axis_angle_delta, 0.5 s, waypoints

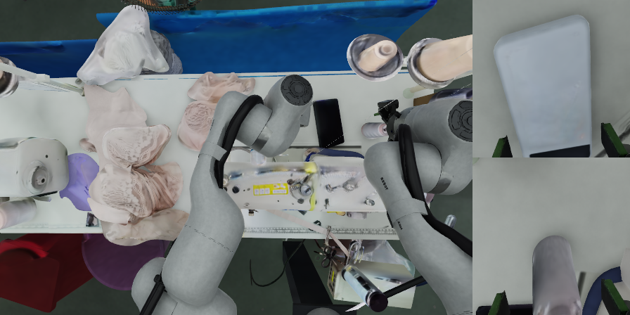R 655 -388 87, 0 -3 -100, -97 -26 0, 88. L 676 -48 11, -14 17 -97, -78 -62 1, 88. Camera 621 -20 909, -6 6 -100, -1 -100 -6

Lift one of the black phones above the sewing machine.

right position: 1.5 8.2 -0.3; rotation: 0.01 0.08 1.00 10.8
left position: 1.4 5.5 12.5; rotation: -0.97 -0.21 -0.09 16.8; gripper: 8.7
